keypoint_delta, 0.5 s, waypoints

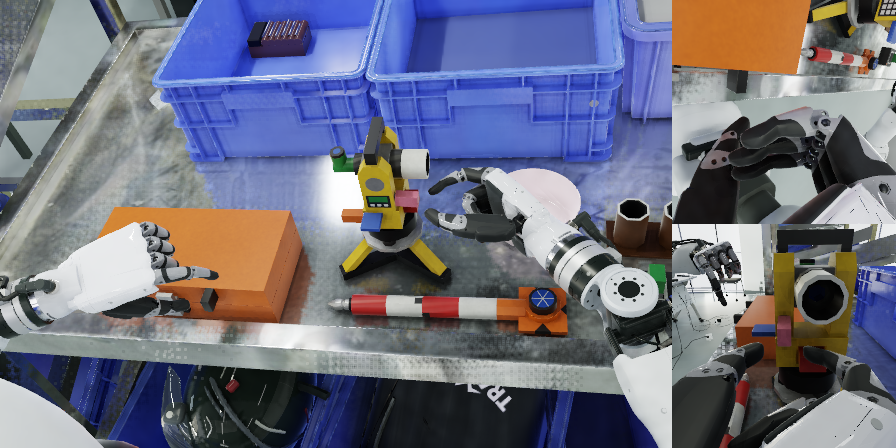R -2 591 564, -98 0 19, 19 1 98, 28, tips 14 100 191, 12 157 200, -3 112 149, -21 118 147, -39 122 154. L -281 601 487, 67 74 -9, 74 -67 2, 58, tips 73 94 183, 66 177 187, 66 116 142, 83 113 134, 100 129 128. Camera 721, -14 72 67, 98 19 0

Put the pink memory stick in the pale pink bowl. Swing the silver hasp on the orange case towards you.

R500499501500501504498500495 L496511476397587571400506595t500507499i501492500
